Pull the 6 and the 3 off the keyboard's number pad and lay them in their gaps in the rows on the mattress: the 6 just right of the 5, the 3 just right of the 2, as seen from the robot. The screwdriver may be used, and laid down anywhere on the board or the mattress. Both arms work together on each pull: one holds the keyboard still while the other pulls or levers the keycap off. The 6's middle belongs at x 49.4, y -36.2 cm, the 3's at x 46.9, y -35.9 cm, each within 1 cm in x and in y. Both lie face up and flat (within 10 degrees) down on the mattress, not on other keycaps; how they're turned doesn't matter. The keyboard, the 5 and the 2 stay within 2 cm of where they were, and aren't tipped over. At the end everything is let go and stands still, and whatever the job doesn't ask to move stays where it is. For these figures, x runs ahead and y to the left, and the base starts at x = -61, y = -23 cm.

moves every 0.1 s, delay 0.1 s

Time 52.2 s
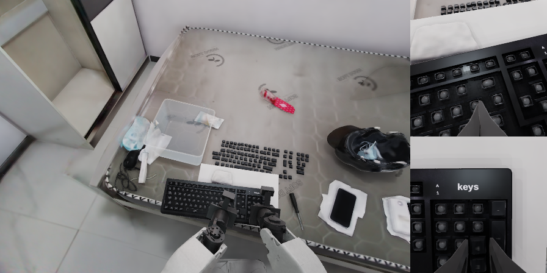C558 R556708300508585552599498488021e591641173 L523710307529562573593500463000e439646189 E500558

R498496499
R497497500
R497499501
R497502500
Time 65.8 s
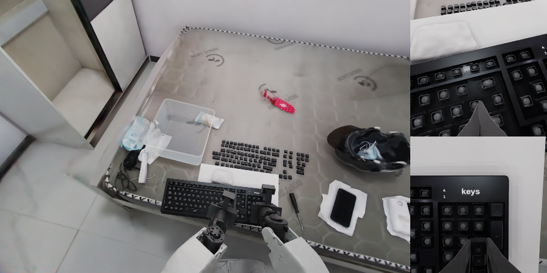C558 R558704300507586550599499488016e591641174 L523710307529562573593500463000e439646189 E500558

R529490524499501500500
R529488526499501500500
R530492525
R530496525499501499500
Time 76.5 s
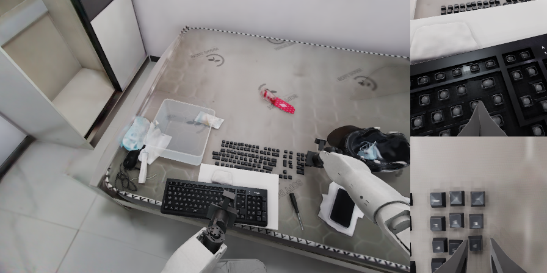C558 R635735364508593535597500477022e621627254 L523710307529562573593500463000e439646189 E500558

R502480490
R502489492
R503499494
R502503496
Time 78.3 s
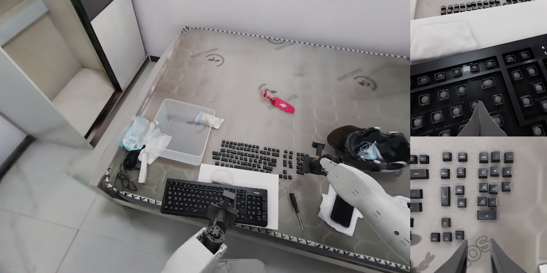C558 R617716347507593537598501480022e635627228 L523710307529562573593500463000e439646189 E500558

R487491488502499499500
R479489484503499499500
R473487480503498500500
R481497482
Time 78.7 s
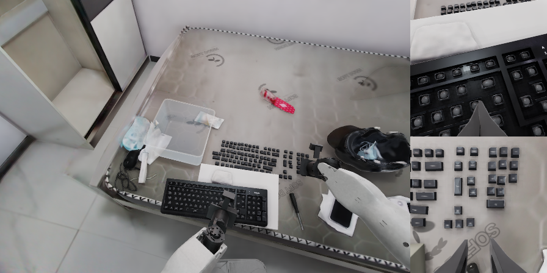C558 R611710343508591541598500480022e637626223 L523710307529562573593500463000e439646189 E500558

R482498481
R479493480501499499500e506498487
R471488479503498500500e505498485
R482493486
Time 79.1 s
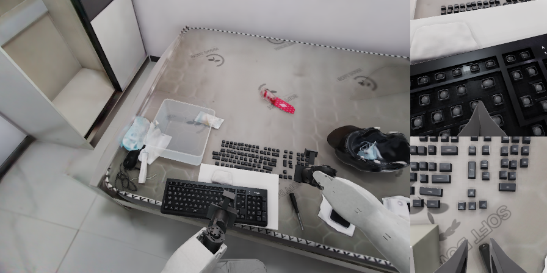C558 R601706334507590543598500483022e638625217 L523710307529562573593500463000e439646189 E500558

R483496483
R479493481501500500500
R469489477502498501500
R480495484
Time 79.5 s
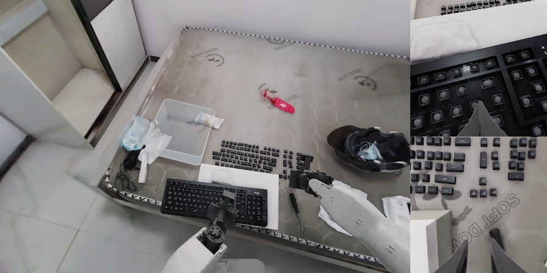C558 R593703327507590544599500484022e639625212 L523710307529562573593500463000e439646189 E500558

R483495485e493507485
R478493481502500499500e490509481
R467492475
R473499480500498502500
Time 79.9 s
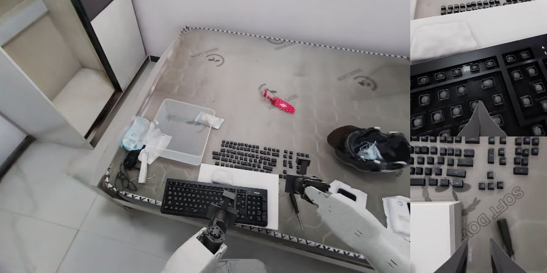C558 R588699322509588546599498484022e637627207 L523710307529562573593500463000e439646189 E500558

R479499483501498501500
R478496482e486510480
R474493478502499499500e480513474
R475499480
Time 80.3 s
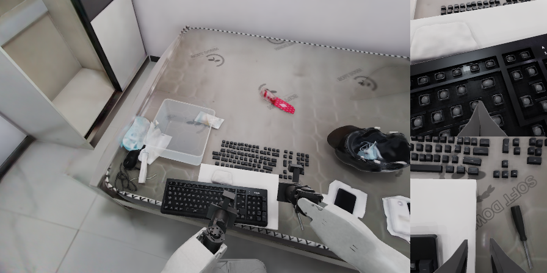C558 R579695315510587549599498485022e634629201 L523710307529562573593500463000e439646189 E500558

R472505477
R475502479501499501500
R473500477503499500500e475512471
R480500485e472513472
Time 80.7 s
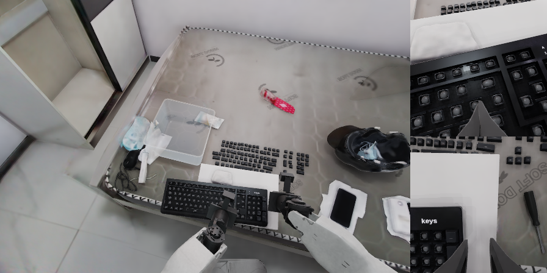C558 R570695307508586550599498487022e627632193 L523710307529562573593500463000e439646189 E500558

R472508476
R471509476500499501500
R476507479e474508474
R482504486502499500500e469509473
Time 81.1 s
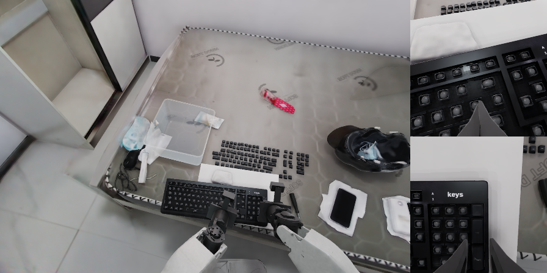C558 R560698299507586551599498489022e619635185 L523710307529562573593500463000e439646189 E500558

R483511487
R485515490
R494513497e481506488
R501508501e477506486
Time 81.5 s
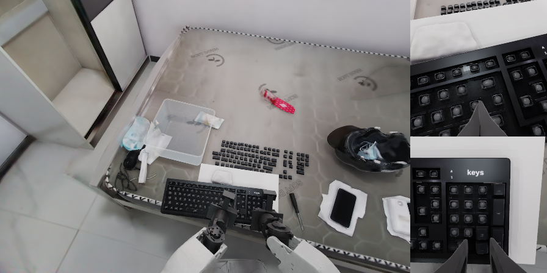C558 R555701294505586551600500490022e612636178 L523710307529562573593500463000e439646189 E500558

R497507500
R491511495
R498508498e487503492
R501507501e484504491
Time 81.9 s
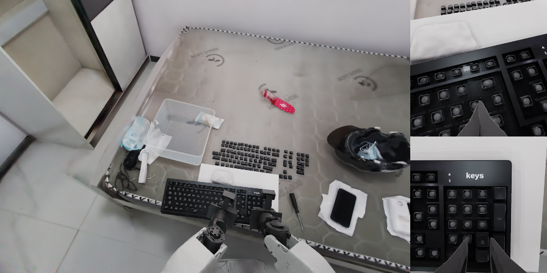C558 R555703295505586551599500490022e606638176 L523710307529562573593500463000e439646189 E500558

R498507499
R494509497
R498507499
R500506500e488503494
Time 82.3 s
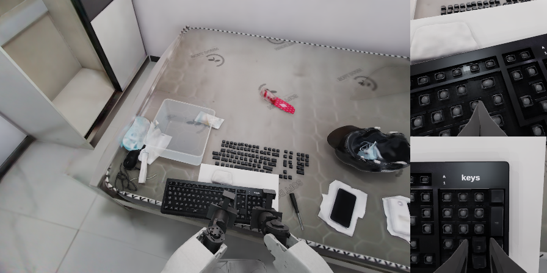C558 R555705296506586551599500489022e601639174 L523710307529562573593500463000e439646189 E500558

R499504501e485503493
R498505499
R497505498
R499504499
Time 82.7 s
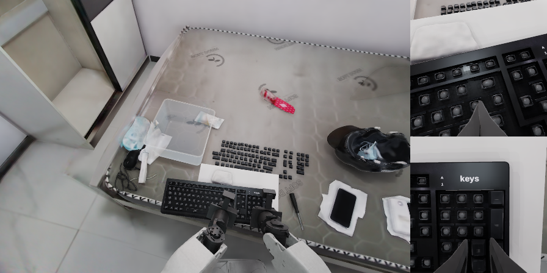C558 R555705297506585552599500488022e598639173 L523710307529562573593500463000e439646189 E500558

R500503499
R499502500
R499502500e496501497
R499502500
R499502499
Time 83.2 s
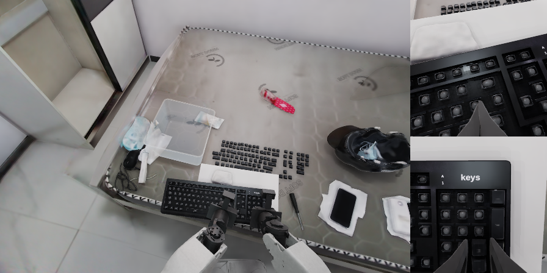C558 R555706296506585552599500489022e598639173 L523710307529562573593500463000e439646189 E500558

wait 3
R499502500
R499503500
R500503499
R500503500
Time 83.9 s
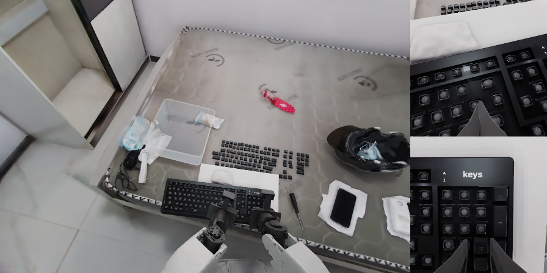C558 R555706296506586551599500489022e597639172 L523710307529562573593500463000e439646189 E500558

R499503500e492502496
R499503500e491502495
R498503499
R498504499
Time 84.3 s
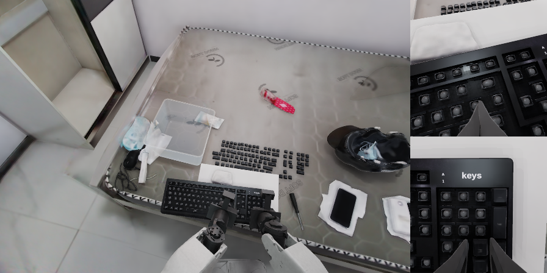C558 R554707296505585552599500489022e595640172 L523710307529562573593500463000e439646189 E500558

R500503499
R500503500
R500502500
R500502500
R501502501e495501497
R501502501e495501497
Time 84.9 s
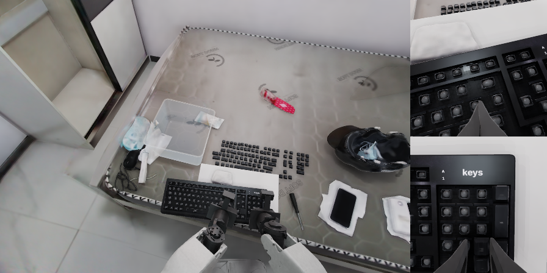C558 R554707296506585552599500490022e595640171 L523710307529562573593500463000e439646189 E500558

R498502498
R500502499
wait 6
R501502500
R501503500
R501504500
R501505499
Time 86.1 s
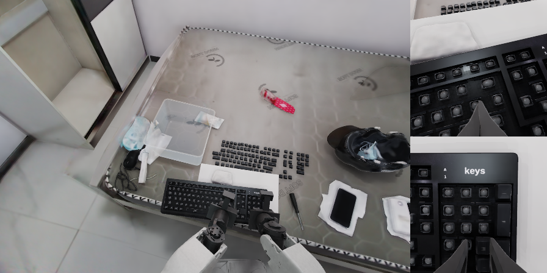C558 R554708296506586551599500489022e594640171 L523710307529562573593500463000e439646189 E500558

R500504500
R500504500
R500504501
R500504501
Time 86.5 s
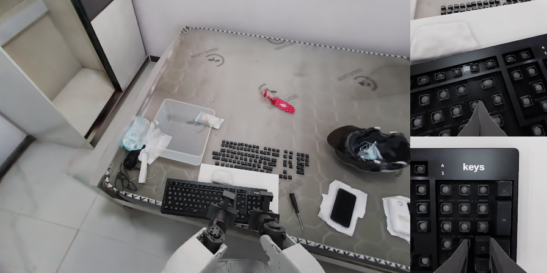C558 R554709295506586551599500489022e594640171 L523710307529562573593500463000e439646189 E500558

R499505501
R499505501
R500506501
R500500500
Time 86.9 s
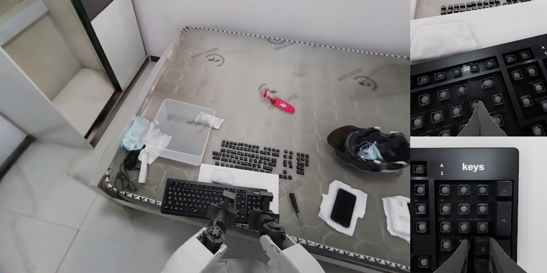C558 R554709295506586551599500489022e594640171 L523710307529562573593500463000e439646189 E500558

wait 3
R499502502
R499504502
R500504501
R501504500
R500504499
R500504499
R500504499
R501504500
R501503500
R500503500
R500503499
R500503499
R500503499
R500503500
R500503500
R501503499
R501503499
R500503499
R500503500
R500503499
R500503499
R500503499
R500503499
R500503499
R501503499
R501503499
R500503499
R500501499
R500499499
R500497499
R499495499
R499495500
R500496500
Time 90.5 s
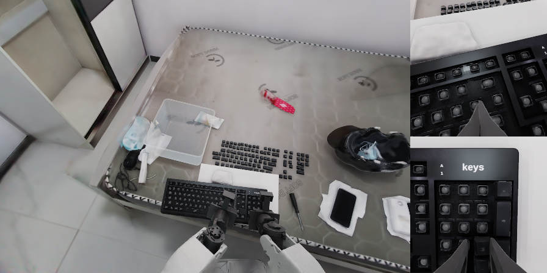C558 R554709295506586551599500490022e594640171 L523710307529562573593500463000e439646189 E500558

R500497500
hold
hold
hold
hold
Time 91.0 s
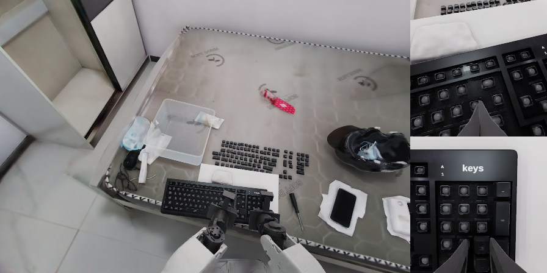C558 R554708295506586551599500490022e594640171 L523710307529562573593500463000e439646189 E500558

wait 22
R500503500
R500504500
R500504500
R500504501
R500504501
R500505501
R500505501
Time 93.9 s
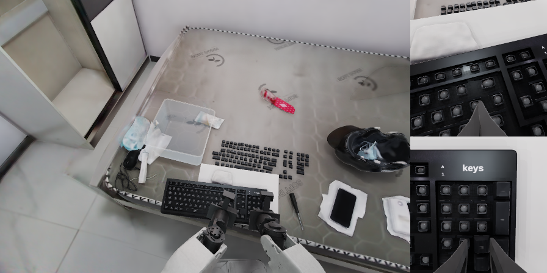C558 R554708295506586551599500489022e594639171 L523710307529562573593500463000e439646189 E500558

R499505502
R499505502
R499505501
R500506500e495502499
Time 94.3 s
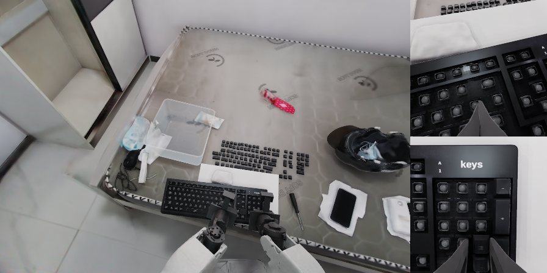C558 R555710295506586551599500489022e593640170 L523710307529562573593500463000e439646189 E500558

R500507501e494502499
R499505501
R499504501
R500500500
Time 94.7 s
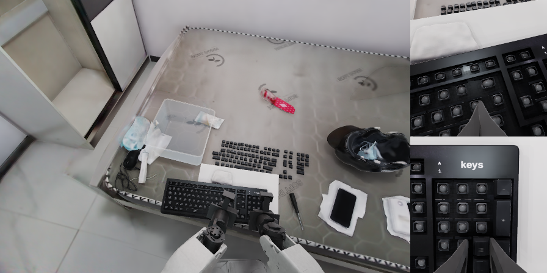C558 R555710295506586551599499490022e593640170 L523710307529562573593500463000e439646189 E500558

hold
hold
R501502501
R503501501501500500490
R504501501500500500490
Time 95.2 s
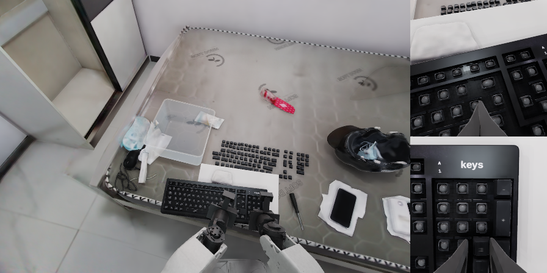C558 R555710295506586551599499489019e592640170 L523710307529562573593500463000e439646189 E500558

R501502501500500500495
hold
hold
R500501500500500500506
hold
hold
hold
hold
hold
hold
hold
R500502500
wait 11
R500500499
R500499499
R500499499
R500497500
R500495500
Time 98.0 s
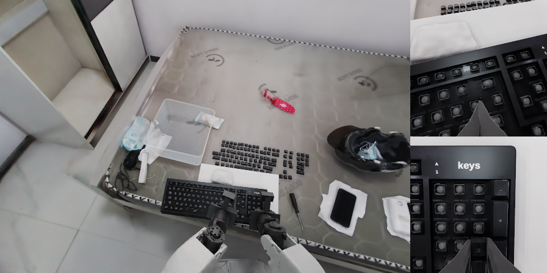C558 R555710295506586551599500489016e593640170 L523710307529562573593500463000e439646189 E500558

R499493499
R499489499
R500488497
R509490504
